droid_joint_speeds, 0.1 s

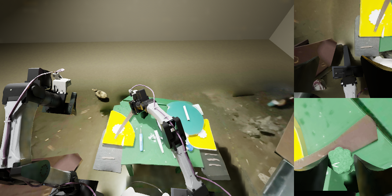R joints 32 150 129 -28 -13 -4, 511 58 29, 42 54 -74, 69 -71 -12, 52. L joints 10 86 112 -88 5 11, 275 349 324, 47 -1 -88, -3 -100 0, 87. Camera -66 -61 884, 64 4 -77, 8 -100 1

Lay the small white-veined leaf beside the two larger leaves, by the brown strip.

[0.00, 0.00, 0.00, 0.00, 0.00, 0.00, 0.47, 0.00, 0.00, 0.00, 0.00, 0.00, 0.00, 0.00]
